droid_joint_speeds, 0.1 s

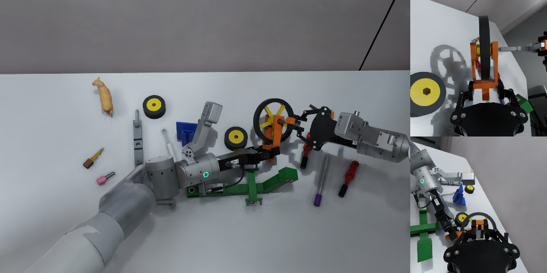R joints 55 45 -63 -68 38 -16 42, 576 -105 169, 40 87 -27, 87 -27 42, 14. L joints -56 22 83 -54 -106 17 -28, 562 -57 58, 38 -89 -25, -46 -42 78, 44. Camera 110 81 1052, 44 0 -90, 1 -100 0

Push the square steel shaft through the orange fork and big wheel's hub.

[0.00, -0.03, -0.01, 0.05, -0.01, -0.03, 0.00, 1.00, 0.00, 0.00, 0.00, 0.00, 0.00, 0.00, 0.00, 1.00]
